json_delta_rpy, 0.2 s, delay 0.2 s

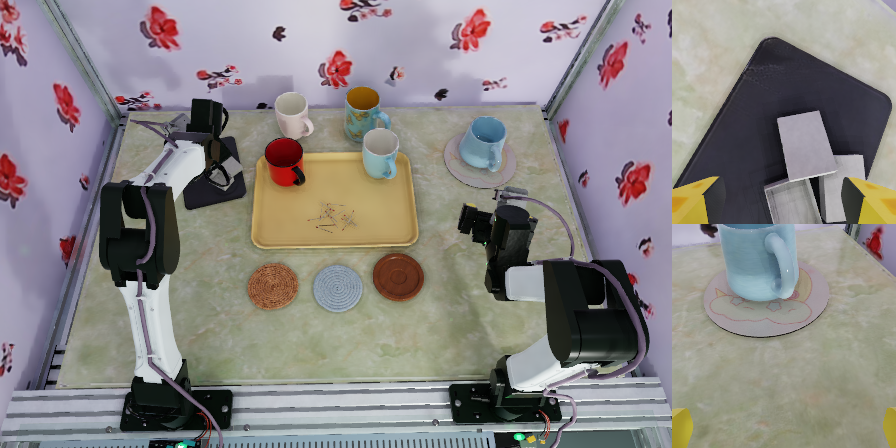R 375 -340 78, 87 -21 -45, -24 -97 -1, 93. L 530 306 80, 53 30 -80, 64 -75 15, 60. Camera -158 16 955, 51 -1 -86, -2 -100 0

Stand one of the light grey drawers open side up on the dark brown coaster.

{"left": {"position": {"x": 5.3, "y": -3.2, "z": -1.7}, "rotation": {"roll": -1.4, "pitch": 1.5, "yaw": 1.3}, "grip": 0.57}}
